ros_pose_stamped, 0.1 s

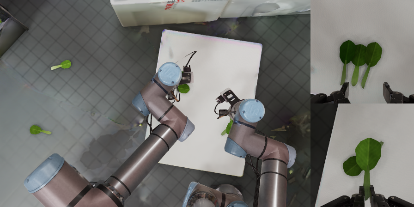R 399 -280 101, 0 0 -100, -6 100 0, 11. L 514 -16 113, -1 0 -100, -99 -10 1, 62. Camera 381 -3 1340, 4 4 -100, 2 -100 -4
right_pose: {position: {x: 0.3992, y: -0.2803, z: 0.1005}, orientation: {x: 0.030, y: -1.000, z: 0.000, w: 0.002}}
right_gripper: {position: 0.0115}
left_pose: {position: {x: 0.5138, y: -0.0161, z: 0.1125}, orientation: {x: 0.742, y: -0.671, z: -0.002, w: 0.003}}
left_gripper: {position: 0.0622}

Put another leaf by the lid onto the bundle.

right_pose: {position: {x: 0.3992, y: -0.2803, z: 0.1048}, orientation: {x: 0.053, y: -0.999, z: 0.001, w: 0.002}}
right_gripper: {position: 0.0000}
left_pose: {position: {x: 0.5137, y: -0.0158, z: 0.1155}, orientation: {x: 0.757, y: -0.653, z: -0.002, w: 0.003}}
left_gripper: {position: 0.0876}
